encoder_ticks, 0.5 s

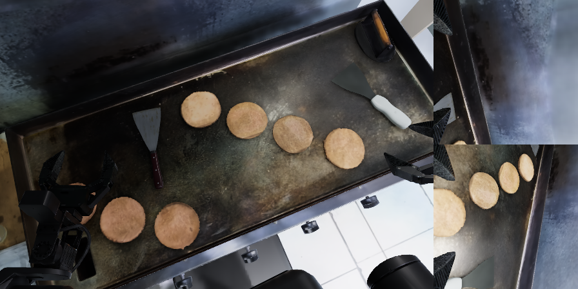R joints 23 -25 -70 -151 5 75 96, 267 -445 157, 74 31 -60, 38 -93 -2, 95. L joints 2 31 16 -143 45 61 0, 512 222 146, 90 -34 -28, -37 -93 -2, 95. Camera 214 9 805, 27 -11 -96, -36 -93 0
2315,1767,1253,334,2108,2903,3137,95,2065,2404,2225,420,2563,2741,2051,95

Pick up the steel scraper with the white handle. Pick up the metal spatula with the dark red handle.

2315,1767,1253,334,2108,2903,3137,95,1990,2417,2023,448,2721,2701,2371,95
